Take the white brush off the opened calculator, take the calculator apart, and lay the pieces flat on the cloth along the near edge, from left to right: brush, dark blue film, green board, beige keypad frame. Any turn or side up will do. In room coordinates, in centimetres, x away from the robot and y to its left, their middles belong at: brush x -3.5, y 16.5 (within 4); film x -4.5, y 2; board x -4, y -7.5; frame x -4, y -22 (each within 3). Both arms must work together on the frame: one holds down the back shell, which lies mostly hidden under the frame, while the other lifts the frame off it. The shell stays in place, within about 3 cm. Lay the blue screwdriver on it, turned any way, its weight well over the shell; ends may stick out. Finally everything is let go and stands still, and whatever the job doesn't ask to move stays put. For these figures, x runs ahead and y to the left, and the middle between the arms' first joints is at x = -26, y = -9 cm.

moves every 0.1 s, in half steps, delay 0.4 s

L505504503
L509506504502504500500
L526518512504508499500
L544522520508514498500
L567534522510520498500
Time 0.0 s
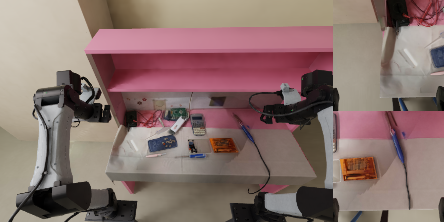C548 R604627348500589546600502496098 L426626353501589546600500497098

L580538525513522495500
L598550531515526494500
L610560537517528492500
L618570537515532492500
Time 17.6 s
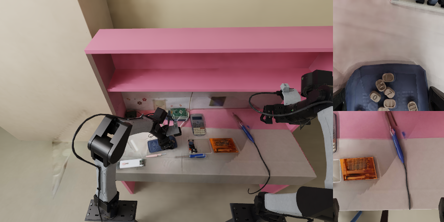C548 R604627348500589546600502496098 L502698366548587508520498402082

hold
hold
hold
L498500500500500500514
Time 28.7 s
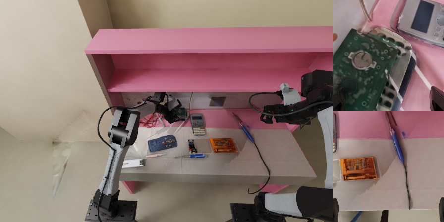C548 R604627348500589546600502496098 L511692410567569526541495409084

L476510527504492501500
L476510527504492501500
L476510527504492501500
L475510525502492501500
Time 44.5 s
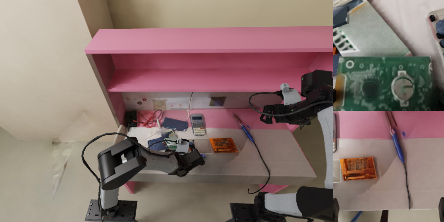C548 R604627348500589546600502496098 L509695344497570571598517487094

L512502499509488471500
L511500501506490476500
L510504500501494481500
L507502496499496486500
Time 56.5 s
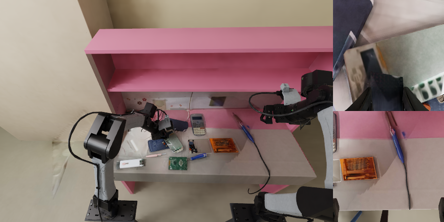C548 R604627348500589546600502496098 L494695374556582511520500402032

R497504503500498500500 L500494500502500500500
R493506504502496501500 L500484502503500497500
R482520511505488503500 L501466504507500496500
R469534516505482505500 L503448505509500494500
R446550522508468506500 L504430509513500493500
R431560528513460509500 L509414518518500489500
R415572531513452511500 L513402519523500486500
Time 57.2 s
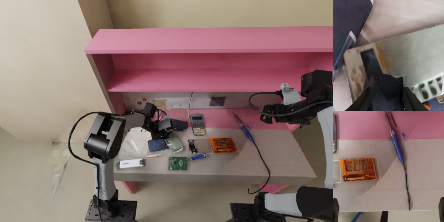C548 R604627349500588547600502496098 L494695374556582511520500402032

R407580533514446513500 L516396517525502484500
R403584534514442513500 L513406495520502483500
R402584530514442515500 L510420475515502484500
R401586531514440515500 L506436449511502485500
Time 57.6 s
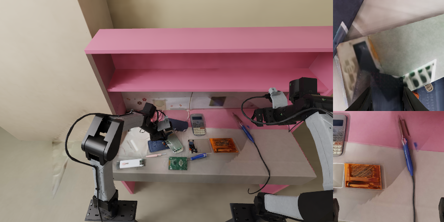C548 R598636355492585552599503511098 L492693371553584509521498402032

R401592531510440514500 L504442435511500485500
R400598529508438515500 L504446427511500485500
R400596529510438514500 L505448431513500484500
R400594527512438514500 L504450433513500484500
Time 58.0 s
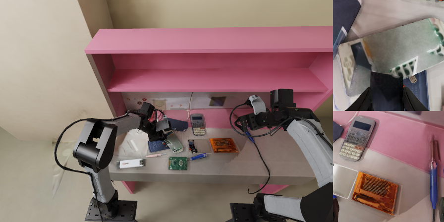C548 R585649363473578557592504538098 L491688366554583511520500402032

R399592525512438514500 L504454433511498485500
R401586523512440514500 L506460441510498483500
R398578521512440514500 L507466447510498483500
R403560518509448512500 L512484466510498483500
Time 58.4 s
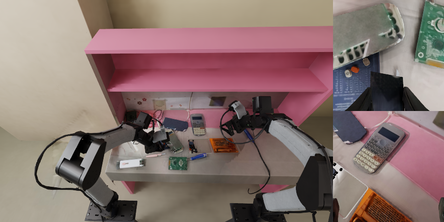C548 R571664372453571552577504564098 L488688348554584508519497402032

R407538525509456510500 L516498482511498485500
R412512534510466508500 L518514500511498485500
R414506536507474504500 L519522512511498485500
R416506533503478503500 L519516518509500485500
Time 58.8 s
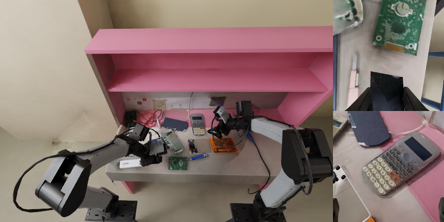C548 R556679378437566540556503583098 L485689334554584507519496402032

R416508535500482502500 L518512516505500488500
R416510533500484500500 L519498520507500488500
R416510533498484499500 L519496520507500488500
R417512533497486497500 L516494515506500490500
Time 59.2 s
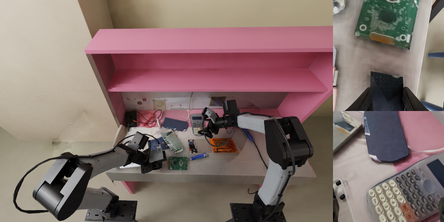C548 R543684383429564530541501591098 L485697330555583509520498402032

R418512537499488496500 L513494509502500493500
R426512535499490496500 L510494508500500494500
R434514531497490497500 L510494508500500494500
R452512522497494497500 L510494508500500494500
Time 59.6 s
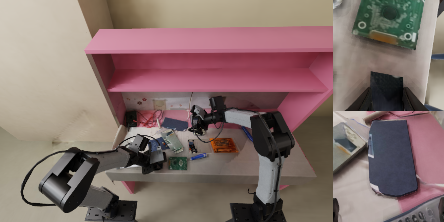C548 R529686388427564523531501595098 L486699332557581511520500402032

R467510516 L510494508500500494500
R480508509 L508494508500500494500
R487508507 L508494508
R493510504 L508494508500500494514
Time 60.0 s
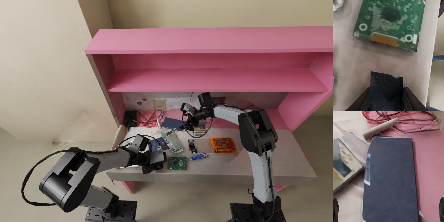C548 R519687393427566518525501597098 L486699332557581511520500402032

R492510502 L508494508
R492510502 L508494508503498495496
R492508502 L507494511503498497495
R494508500 L504494509
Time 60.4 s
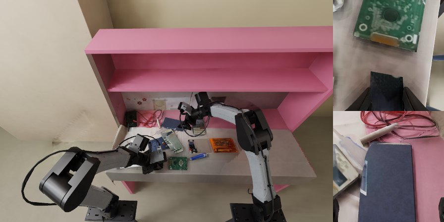C548 R515687395427566517523500597098 L486699332557581511520500402032

R496504499 L506494507
L506494507
L506494507
L504494507
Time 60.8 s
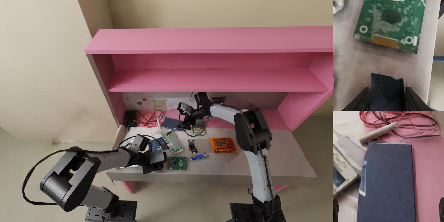C548 R515688395427566517523501597098 L487699332558580511519500402037

L504494507501498496513
L506494507501498496513
L504494507501498498507
L502494508
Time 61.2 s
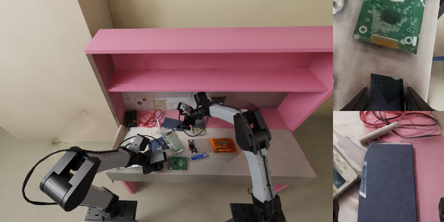C548 R514688395427566517524501597098 L487699332558580511519500402038

L502494510
L502494510
L502494508
L502496508
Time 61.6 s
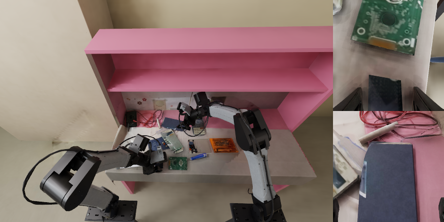C548 R514688395427566517524501597098 L487699331559580510519498402051

L502496508
L501496506
L501496506
L501496506
L503496503
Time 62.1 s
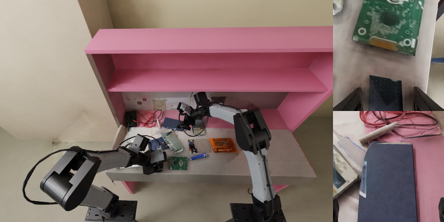C548 R514688395427566517524501597098 L487699332559580511520498402051

L503496503
L501496504
L501496504
L503496503
L503496503
L501496504
L501496504
R500508500500498498495 L503488505503500497500
R500518498499500496495 L506480507507500494500
R500530498500502492500 L508458508508502492500
R499538496500502490500 L510436508512502489500
R499538496500502492500 L513418511513502484500
R501536498 L512412516515502484500
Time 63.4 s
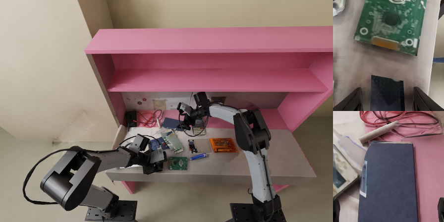C548 R514689395427567516524502597095 L487699332559580511520499402051

R504532499 L507428529509500485495
R505534495 L504440540506498484495
R506538490 L500460566504496483494
R505540488 L496480581500498484494
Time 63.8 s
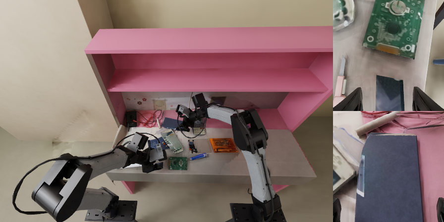C548 R514693395430570517524501597094 L487693333560579515521503402051

R507534488 L491492597498496484494
R507526488 L492488607502498483494
R505520488 L493484613503498481494
R505516488 L493484613503498481494
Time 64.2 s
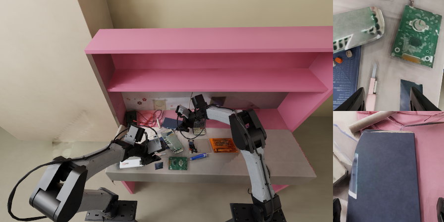C548 R513696396430569518525500597094 L485686342562576521528504404044

R505516488 L496486608503496481494
R504514491 L499488603503496481494
R503506495 L502490592503500487494
L502492584500504492494
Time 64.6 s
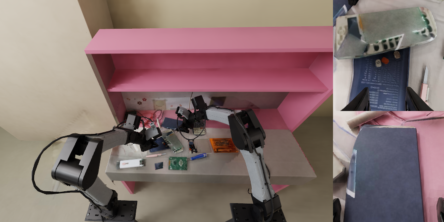C548 R514697396430570518525500597094 L482688361562574524536500407036

L505492577500506494494
R501502498 L504494575501508496494
L505496569501508498494
L504496567502508500494
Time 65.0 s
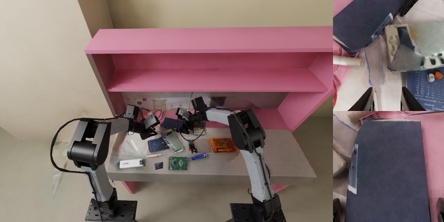C548 R514699395431570517525501597094 L480690379564572527541499409027

L502496551503506497494
L499496539503506497494
L499494519503506497494
L500492510503506497495
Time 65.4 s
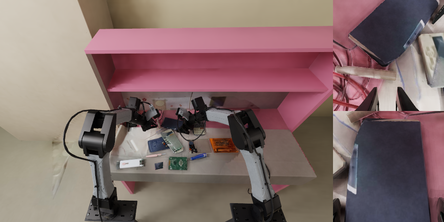C548 R514699395431570517525501597094 L480691392563574525541497409019

L503492503503506497495
L503492503503506495495
L502492501503504495500
L502492501503504495500
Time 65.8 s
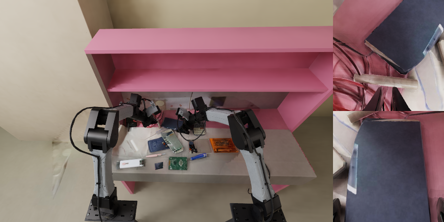C548 R514699395431570517525501597094 L480692397562574525540497408009

L502492501501504496500
L504492501501504496500
L504494499
L503498497
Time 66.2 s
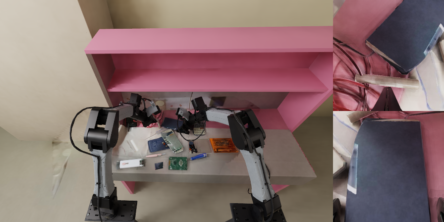C548 R514699395431570517525501597094 L480692398562575525540498408000

hold
hold
hold
hold
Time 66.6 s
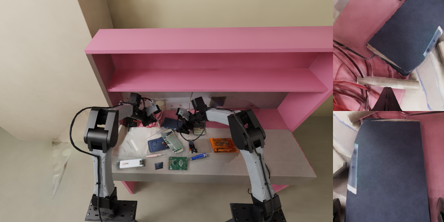C548 R514699395431570517525501597094 L480691398563573525538498408000

R501502498
R500504498
R500504500500500500495
R500502500500500500495
R500504498500500500494
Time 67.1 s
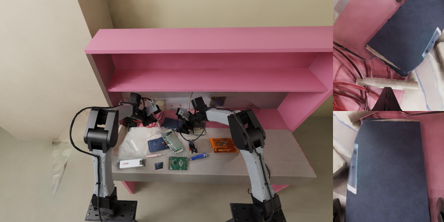C548 R514699395431570517525501597094 L480691398564573525538498407000

R500502500500500500494
R502504500498500500494
R500502500500500500494
R500502502500500500494
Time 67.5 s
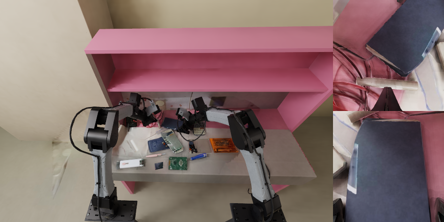C548 R514699395431570517525500597089 L480691398564573525538498407000

R500502502500500500494
R500502502500500500494
R500502502500500500494
R500502502500500500495
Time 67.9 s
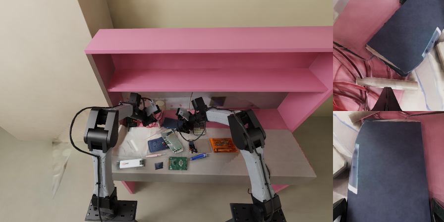C548 R514699395430570517524500597081 L480691398564573525538498407000

R500502502500500500495
R502502510500498500507
R503502520
R501500531500494500500
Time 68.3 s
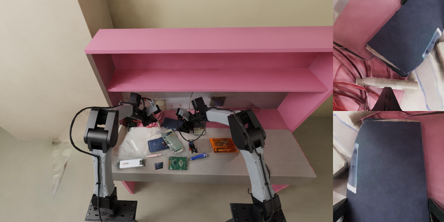C548 R514699395430570517524500597077 L480691398564573525538498407000

R502502541502490501500
R508502548504490501500
R511502551507490502500
R513504552507492502500
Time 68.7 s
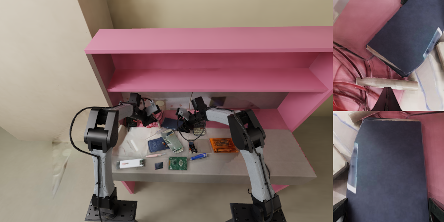C548 R514699395431570515524502597077 L480691398564573525538498407000

R513504552507492502500
R515504552507492502500
R515504552509492502500
R515504546509492502500
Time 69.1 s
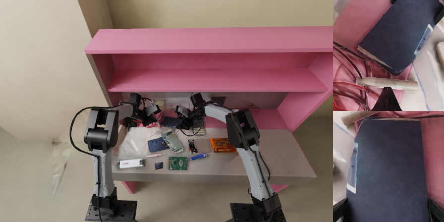C548 R513699399430571511518503598077 L480691398564573525538498407000

R514504538508494500500
R511504528508498500500
R510508531509500502500
R510508533511500503500
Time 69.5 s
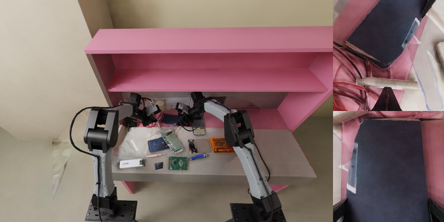C548 R514699405429570507514504599077 L480691398564573525538498407000

R510508533509500504500
R510510533509500504500
R510510533509500504500
R510510533509500504500
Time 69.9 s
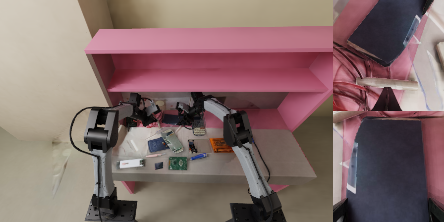C548 R515699405430571504512506599077 L480691398564573525538498407000

R510510533509500504500
R508508533511500503500
R508508533511500503500
R508508533511500503500
R508508533511500503500
R508508533511500503500
R507508529511502503500 L501508496
R506508523511502503500 L501516489
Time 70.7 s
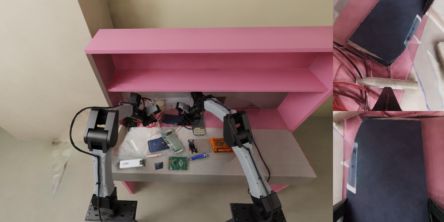C548 R515698404430572504512506599077 L480691398564573525538498407000

R503510514509504504500 L501526489
R502508500507506502500 L501530487
R505506488500508500500 L502530491
R504506484498508499500 L502532493
R506504490499506496514 L503530495
R507504494499504496507 L502528493
R506504499499504496510 L502520493
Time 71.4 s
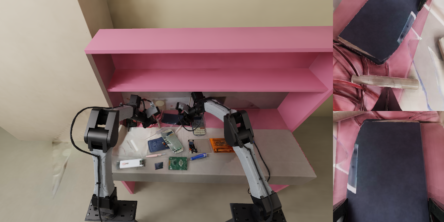C548 R514699406428569508512500599077 L480693397564573525538498407000

R506504500499504494505 L503512495
R506504500499504494500 L503506495
R505502505501504496500 L503504497
R505502505501504496500 L503504497
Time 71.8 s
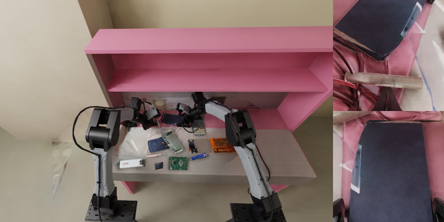C548 R514699404427568509514502599087 L480698397564573525538498408000

R505504505501504496500 L503504497
R505504503501504496507 L503504495
R505502503501506496507 L503502495
R507502502501516496500
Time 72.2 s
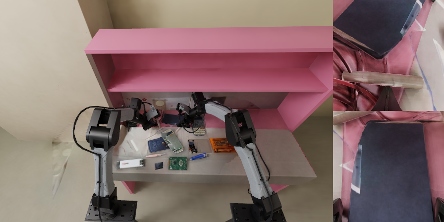C548 R514699404427568509514502599091 L480699397564573525538498408000

R505502503501526496500
R507502502498542492500
R507500504498554490500
R504500501498548490500
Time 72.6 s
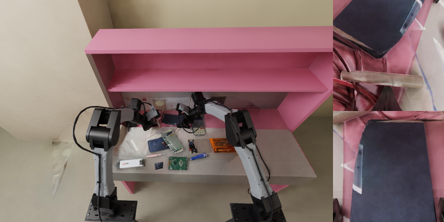C548 R514699404428569511515501599097 L480699396564573525538498408000

R500500502500538492500
R496500501501520496500
R494500501501508498500
R492500500
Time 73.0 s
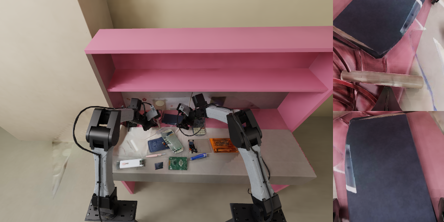C548 R516699404434571525536500593097 L480699396564573525538498408000

R492500500
R492500500
R492500500504496499500
R492500500
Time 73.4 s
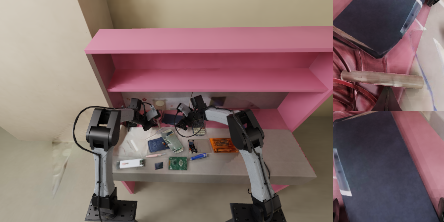C548 R517699404440573533549500587097 L480699396564573525538498408000

R492500500
R492500500
R491500498
R491500498
R493500498
R493500498504496499500
R493500504504496499500
R494500510504496499500
R494500516504494499500 L504500501
R495500522504494499500 L509500504
R495500528504494501500 L512500505
R495502530505494503500 L516500508
R495502530505494503500 L521500509
R497502528505494503500 L526500512
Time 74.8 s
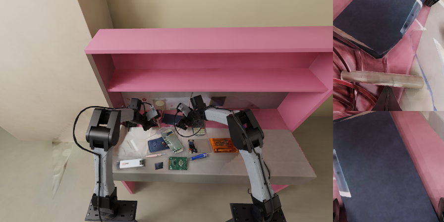C548 R517699405441574533550500587097 L480699396564573525538498408000

R499504529504494501500 L530500513
R501504531504494501500 L531498515
R503504528505494503500 L525500517
R505504521505494503500 L519500518
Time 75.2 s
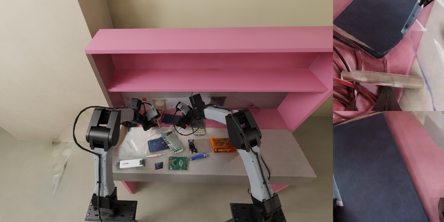C548 R516699407441574533550500587097 L480699396564573525539497408000

R507504519504496501500 L517498518
R506504517504496501500 L517500518
R506504517504496501500 L517500518
R506504517504496501500 L512500514
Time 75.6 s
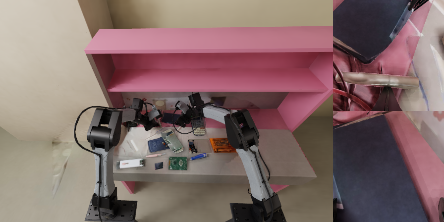C548 R515699409441574533549500587097 L482699396563573524539496408000

R508504515 L509500512
R509504510 L506500509
R508506508 L503500505
R508506506
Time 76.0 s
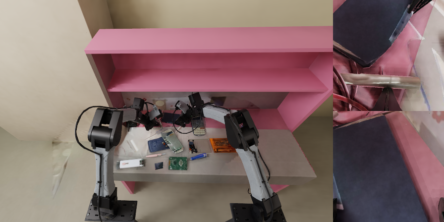C548 R515699410441573533549500587097 L483699397563573524539497408000

R507506504
R507504504
R507504502
R507504502
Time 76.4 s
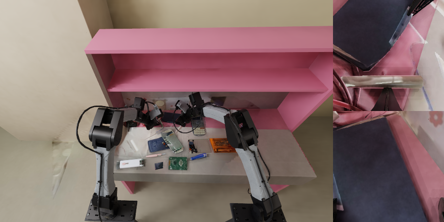C548 R514699410439573533547500588097 L484699398563573525539498408000

R507506502
R505504503
R504504501
R504504501
R502504500
R502504500
R502504500
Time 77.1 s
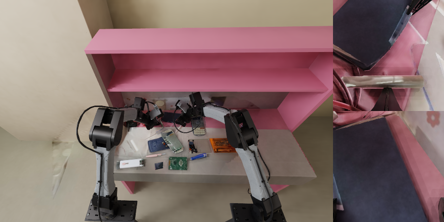C548 R515699411439572533547499588097 L484699398563573525538498408000

R502504500
R502504500
R504504499
R502504500
R503504503
R504504509
R505504511
R505502511
R501500498
R501500487
R498494482
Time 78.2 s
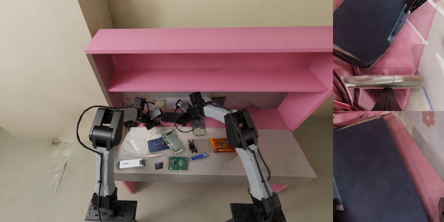C548 R515699412439572533547499588097 L484699398563573525538498408000

R499488478500500500500
R497474480502500501500
R496462483505500503500
R494450485506498509500
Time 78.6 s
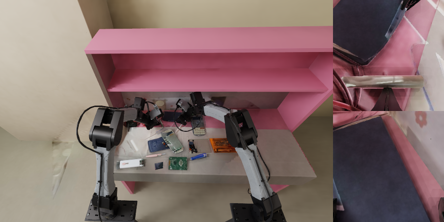C548 R516699413439572534547499588097 L484699398563573525538498408000

R490436486509498512500
R488426484510498516500
R484418483513496519500
R476410469509502520500
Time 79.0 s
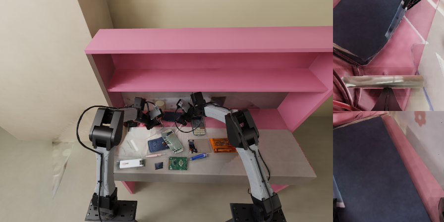C548 R517699413439571536548497588097 L484699398563573525538498408000

R468406454505508521500
R457404436501514522500
R447400427500516525500
R434398416499516527500
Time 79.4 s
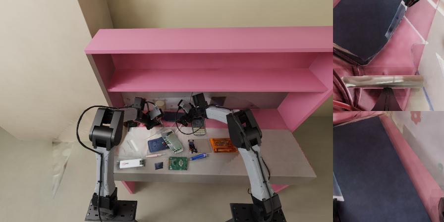C548 R518698412439568540549493587097 L484699398563573525538498408000

R429396415499518529500
R434398417499520531500
R439402420499520531500
R439410418500512527500
